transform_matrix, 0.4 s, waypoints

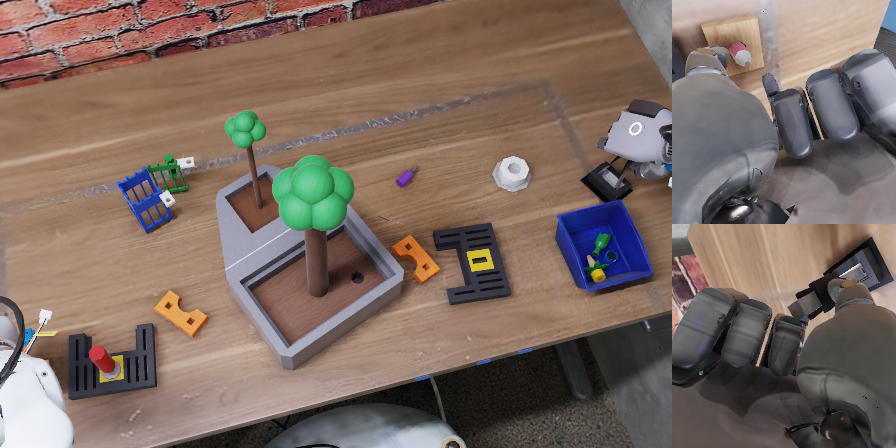R 510 -560 96, 24 -45 -86, -93 -36 -8, 22, tips -55 -149 229, -53 -180 230, -26 -148 133, -5 -150 127, 11 -158 120. L 453 444 64, -25 24 -94, 77 64 -3, 39, tips -76 144 218, -74 192 218, -34 149 119, -15 153 120, 4 157 115. Camera 37 86 1112, 44 -13 -89, -29 -96 0
right matrix: 0.273 -0.932 0.240 0.510 -0.822 -0.356 -0.446 -0.560 0.501 -0.076 -0.862 0.096; gripper: 0.022; thumb: -0.055 -0.149 0.229; index: -0.053 -0.180 0.230; middle: -0.026 -0.148 0.133; ring: -0.005 -0.150 0.127; little: 0.011 -0.158 0.120
left matrix: -0.594 0.765 -0.247 0.453 0.726 0.643 0.244 0.444 0.345 -0.034 -0.938 0.064; gripper: 0.039; thumb: -0.076 0.144 0.218; index: -0.074 0.192 0.218; middle: -0.034 0.149 0.119; ring: -0.015 0.153 0.120; little: 0.004 0.157 0.115

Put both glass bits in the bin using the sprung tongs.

right matrix: 0.273 -0.932 0.240 0.510 -0.821 -0.356 -0.447 -0.560 0.502 -0.075 -0.862 0.096
left matrix: -0.587 0.772 -0.245 0.453 0.732 0.635 0.246 0.443 0.346 -0.035 -0.938 0.035; gripper: 0.040
